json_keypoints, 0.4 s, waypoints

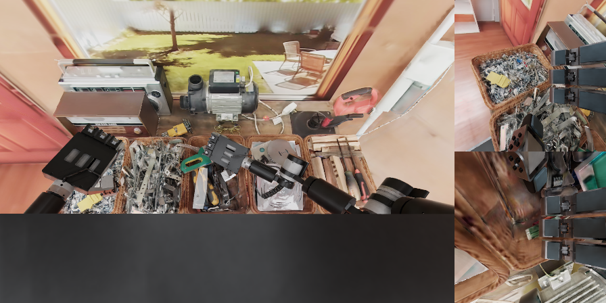R 442 7 20, 39 -25 -89, -87 -42 -26, 16, tips -109 -71 126, -92 -90 120, -68 -108 122, -47 -128 116. L 281 348 255, -5 38 -92, 94 34 9, 41, tips -112 65 131, -107 111 131, -84 131 131, -61 150 124. Base. Head 0 63. Camera 42 0 864, 45 -1 -89, 0 -100 1
{"right": {"points": [395.2, 36.6, 126.4, 457.7, 14.5, 24.7, 426.0, -0.7, 15.1], "thumb": [-109.4, -71.2, 125.9], "index": [-91.8, -89.6, 120.2], "middle": [-68.3, -108.0, 121.9], "ring": [-46.9, -127.9, 116.0]}, "left": {"points": [286.7, 302.4, 365.7, 309.6, 358.4, 257.6, 252.3, 337.9, 252.1], "thumb": [-111.7, 65.2, 131.2], "index": [-107.1, 110.7, 130.5], "middle": [-84.1, 131.1, 131.2], "ring": [-61.2, 150.1, 124.0]}, "base": [0.0, 0.0, 0.000], "head": [0.000, 1.100]}

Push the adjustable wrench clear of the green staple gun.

{"right": {"points": [396.2, 38.3, 126.4, 458.4, 16.1, 24.6, 427.2, 1.2, 15.1], "thumb": [-109.5, -71.3, 125.8], "index": [-91.6, -89.4, 120.6], "middle": [-68.4, -108.2, 122.0], "ring": [-46.7, -127.6, 115.8]}, "left": {"points": [286.5, 302.5, 365.5, 309.0, 358.4, 257.4, 252.5, 338.2, 252.0], "thumb": [-112.2, 65.5, 130.9], "index": [-106.8, 110.4, 130.4], "middle": [-84.0, 130.9, 131.1], "ring": [-60.9, 149.8, 124.0]}}
